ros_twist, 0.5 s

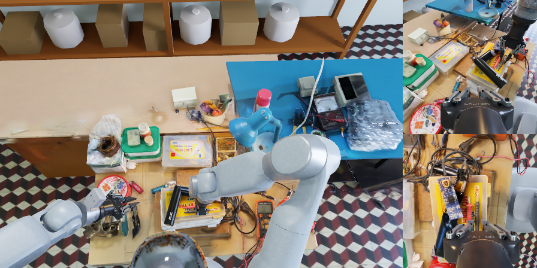R 315 -57 189, -1 13 -99, -100 -5 1, 18. L 331 161 296, 37 -52 -77, -82 -57 -1, 18. Camera -7 -47 1363, 49 -3 -87, -5 -100 1

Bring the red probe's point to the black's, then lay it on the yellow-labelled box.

right_twist: {linear: {x: -0.008, y: -0.074, z: 0.137}, angular: {x: -0.01, y: 0.00, z: 0.00}}
right_gripper: {position: 0.017}
left_twist: {linear: {x: 0.000, y: 0.000, z: 0.000}, angular: {x: 0.00, y: 0.00, z: 0.00}}
left_gripper: {position: 0.017}
